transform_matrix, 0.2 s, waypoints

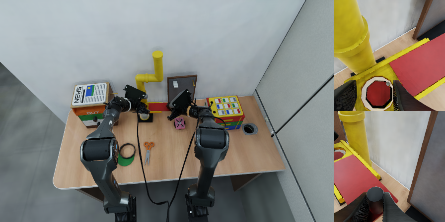R 445 -72 118, 61 63 -48, 72 -70 0, 17. L 457 73 120, 52 -37 -77, -56 -83 2, 42. Camera -118 -34 916, 55 -2 -83, -7 -100 -2
right matrix: 0.336 0.715 0.613 0.445 0.343 -0.699 0.628 -0.072 0.877 0.000 -0.480 0.118; gripper: 0.017
left matrix: 0.641 -0.562 0.523 0.457 -0.422 -0.827 -0.371 0.073 0.641 0.016 -0.767 0.120; gripper: 0.042

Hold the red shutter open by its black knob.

right gripper: 0.011
left matrix: 0.646 -0.564 0.514 0.454 -0.424 -0.825 -0.373 0.075 0.634 0.023 -0.773 0.121
